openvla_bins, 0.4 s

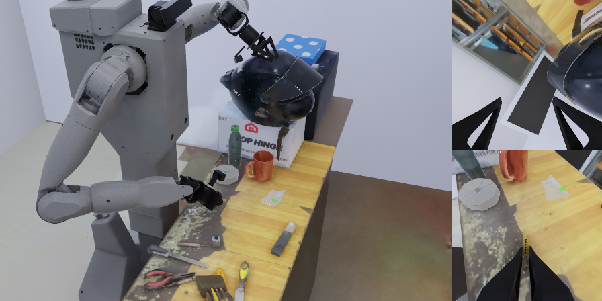R -24 193 1946, 51 30 80, 69 42 -60, 12. L 168 -333 1854, 74 66 14, -10 -9 99, 89. Camera 1308, 0 -83 -56

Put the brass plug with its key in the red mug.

136 119 131 119 105 118 0 128 128 128 128 128 128 251
